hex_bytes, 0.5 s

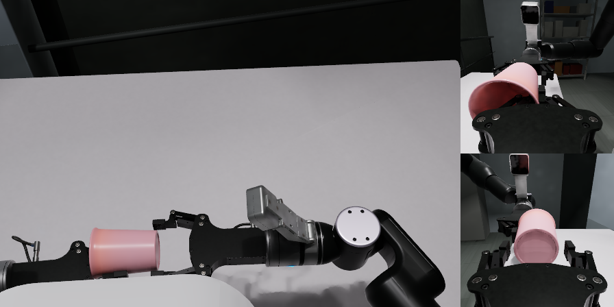R -89 715 319, -100 0 -4, -4 0 100, 66. L -144 716 287, 99 0 10, 10 0 -99, 3. Camera 918, 0 83 55, 100 0 0

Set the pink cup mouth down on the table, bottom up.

7F980288D7FF8057F601A800800800800800800FFF
